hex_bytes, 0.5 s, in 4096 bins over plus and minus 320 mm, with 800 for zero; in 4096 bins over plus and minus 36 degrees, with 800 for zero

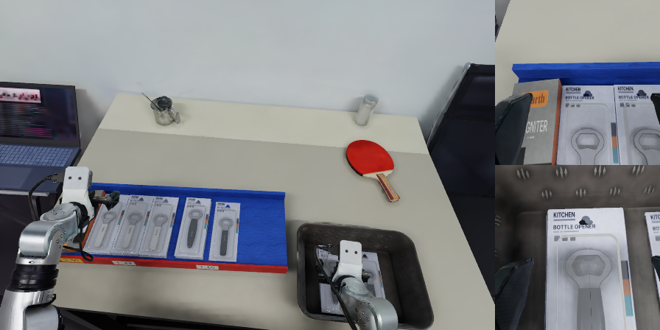R 241 723 269, 9 72 69, 99 -1 -13, 79. L -341 604 392, -1 58 81, 100 7 -4, 79. Camera 774, 2 78 63, 100 -3 0

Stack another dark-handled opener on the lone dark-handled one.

7AD7FE85E81A7F57F600E800800800800800800000
